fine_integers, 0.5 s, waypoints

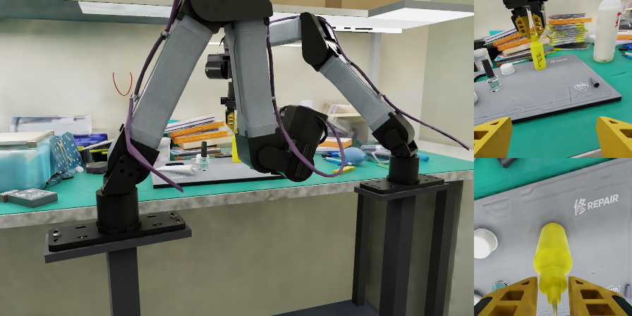R 403 -91 113, 3 -2 -100, -40 -92 0, 20. L 121 -47 84, 94 -32 -7, -33 -94 -12, 65. Camera -582 382 238, 89 -42 -19, -43 -90 -1
40342,-9141,11322,30669,-6376,585,2007,12148,-4652,8359,21475,-4918,20322,6469

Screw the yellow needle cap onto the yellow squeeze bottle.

40544,-8504,12038,30949,-6903,547,1386,12146,-4647,8336,21477,-4929,20320,6532
